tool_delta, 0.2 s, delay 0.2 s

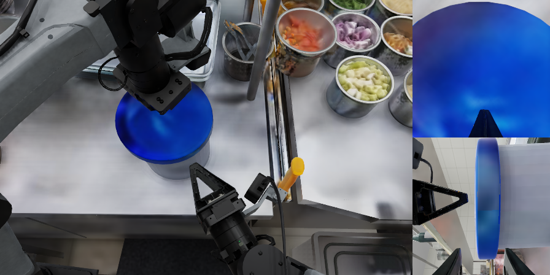R -14 500 160, -49 -2 87, -2 100 2, 34. L -74 461 272, 7 100 7, 75 -1 -66, 0. Camera 667, 0 91 41, 100 0 0

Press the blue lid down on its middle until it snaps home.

R498495498499500500526 L493500491501504500540
